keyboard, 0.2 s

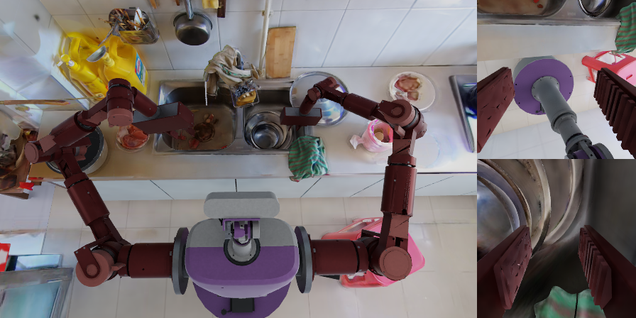R 246 1219 563, -9 100 -1, 100 9 1, 33. L -192 865 381, 34 94 1, 94 -34 0, 56. Camera 1221, -1 95 32, 100 1 0

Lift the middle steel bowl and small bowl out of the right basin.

R> a11 f11 s5 k1 j1 x2
